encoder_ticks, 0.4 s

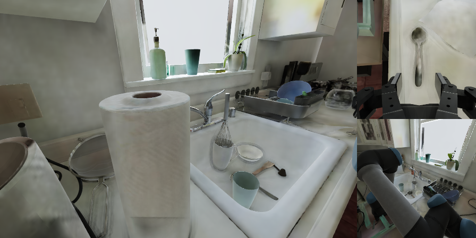R joints -263 -65 87 -78 -83 190, 218 -465 259, 6 57 -82, 100 -10 0, 46. Camera 210 612 521, 76 -53 -38, -58 -82 -2
-950,1305,3040,1162,1103,4211,46

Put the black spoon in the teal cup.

-957,1308,3046,1156,1108,4219,46
